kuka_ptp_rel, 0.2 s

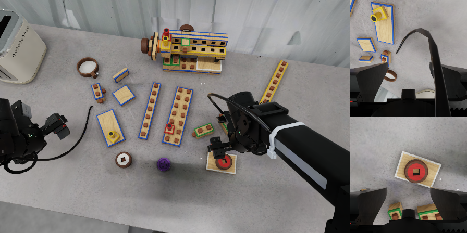R joints 18 108 65 -47 1 3, 301 -161 96, -3 0 -100, -24 97 1, 72. L joints 21 74 46 -37 10 -18, 281 332 179, 40 -1 -91, -55 80 -25, 70. Camera 134 1 757, 37 3 -93, 8 -100 0

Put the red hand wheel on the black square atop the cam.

R: PTP_REL {A1 2.43, A2 -0.11, A3 -5.87, A4 5.56, A5 0.21, A6 0.22}
R: GRIP(73.9)
L: GRIP(69.8)
